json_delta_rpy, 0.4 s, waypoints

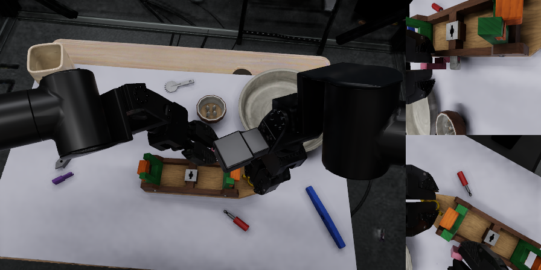R 352 -73 110, -15 14 -98, 88 47 -6, 4. L 420 21 91, 0 -63 -78, 100 0 1, 11. Camera 155 21 759, 41 3 -91, 7 -100 0

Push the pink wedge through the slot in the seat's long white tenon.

{"right": {"position": {"x": -0.8, "y": -2.1, "z": -6.0}, "rotation": {"roll": -0.3, "pitch": 0.1, "yaw": -0.2}, "grip": 0.05}, "left": {"position": {"x": -0.7, "y": 6.5, "z": -0.3}, "rotation": {"roll": 0.0, "pitch": 0.0, "yaw": -1.0}, "grip": 0.00}}
